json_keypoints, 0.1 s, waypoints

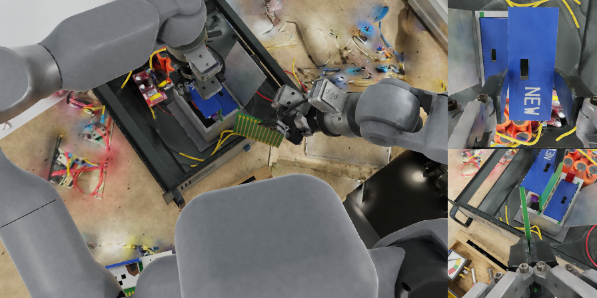R 347 -96 252, 31 56 -77, 87 -49 0, 5. L 462 13 189, -7 -8 -99, -42 91 -4, 41. Camera 4 45 1293, 28 -5 -96, -19 -98 0
{"right": {"points": [309.0, -163.0, 344.3, 335.7, -90.1, 252.0, 357.5, -102.4, 252.0]}, "left": {"points": [470.2, 22.2, 308.1, 449.2, 41.0, 187.5, 475.0, -14.7, 190.0]}}

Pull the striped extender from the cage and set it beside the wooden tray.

{"right": {"points": [308.5, -162.8, 343.9, 338.7, -91.5, 251.7, 356.0, -101.5, 251.8]}, "left": {"points": [466.4, 21.2, 300.1, 453.6, 21.0, 180.3, 462.0, 2.9, 181.1]}}
